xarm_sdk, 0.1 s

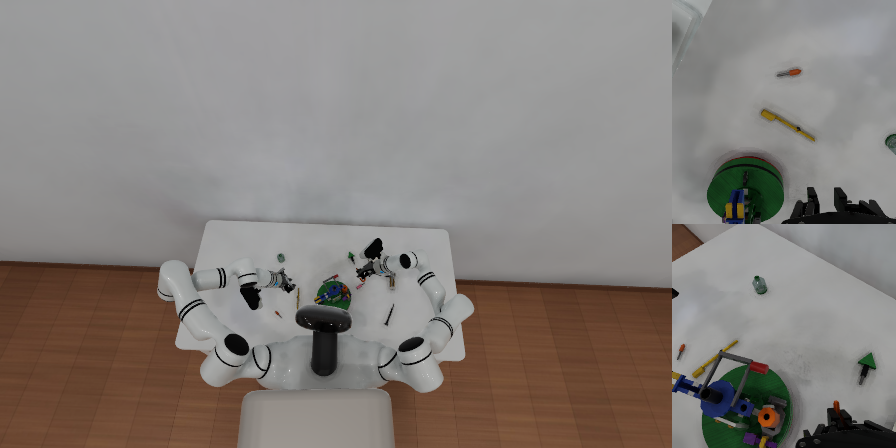R 411 -128 131, 21 48 -85, 80 -58 -13, 5. L 340 145 170, 27 -30 -91, 80 59 4, 22. Camera -149 -22 1473, 50 0 -86, 1 -100 1
right.set_servo_cartesian([411.1, -127.9, 131.4, -171.5, -30.4, 49.9])
right.set_gripper_position(73)
left.set_servo_cartesian([339.8, 144.5, 170.5, 177.6, 23.8, 125.4])
left.set_gripper_position(296)

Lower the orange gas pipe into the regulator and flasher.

right.set_servo_cartesian([431.6, -107.1, 148.8, -164.4, -33.3, 39.1])
right.set_gripper_position(0)
left.set_servo_cartesian([345.1, 134.5, 173.3, 172.3, 23.1, 114.8])
left.set_gripper_position(282)
